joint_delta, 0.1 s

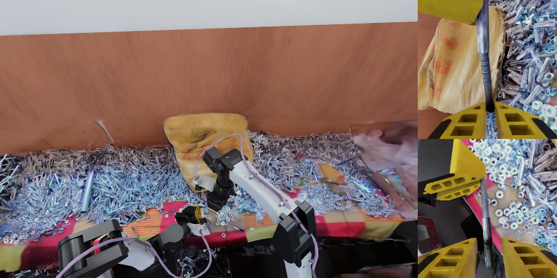R joints 39 118 113 -85 -14 -28, 280 -29 473, -14 20 -97, 91 -36 -21, 24. L joints -56 97 21 65 -30 54, 281 41 423, 89 -42 -18, -35 -38 -86, 7. Camera -63 -19 1189, 69 3 -73, 6 -100 1

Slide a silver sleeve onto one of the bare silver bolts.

R495501525470500500501 L502502501499504498493
